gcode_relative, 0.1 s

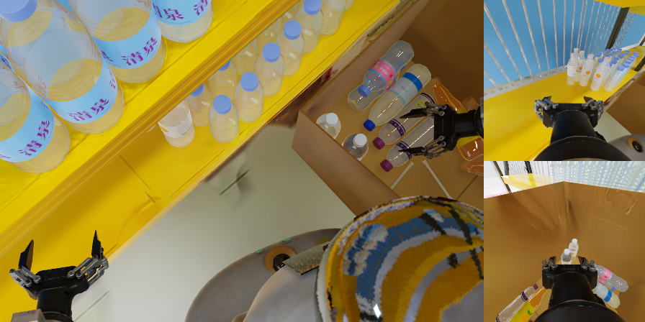R 279 -349 314, 33 63 -71, 89 -46 0, 73. L 301 333 564, 78 -20 -59, -25 -97 1, 104. Camera 93 102 1561, 21 -9 -97, -38 -92 0

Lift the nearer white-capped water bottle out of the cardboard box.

T1 G91 G1 X0.4 Y-0.1 Z-1.1 A0.0 B0.0 C0.0 S69.9
